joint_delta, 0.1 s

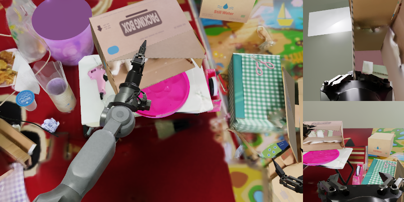R joints -102 76 77 110 23 -7 -51, 322 -439 371, 92 23 -31, 24 -97 -1, 96. L joints 29 -82 13 -61 68 15 -12, 745 -48 420, 93 -35 9, 11 5 -99, 4. Camera 101 -5 1246, 45 -5 -89, -10 -99 0

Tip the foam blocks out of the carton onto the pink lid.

R500500500500500500500501 L483487506547512497463496
